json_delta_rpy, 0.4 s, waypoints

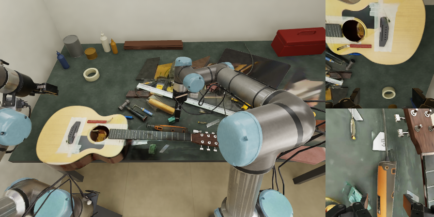R 445 -75 103, -37 6 -93, -91 16 38, 63. L 373 457 405, 46 0 -89, -1 100 0, 88. Camera -81 -16 954, 56 2 -83, 0 -100 -2

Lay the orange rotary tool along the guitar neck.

{"right": {"position": {"x": -2.9, "y": 5.6, "z": -9.3}, "rotation": {"roll": 0.0, "pitch": 0.3, "yaw": 0.3}}}
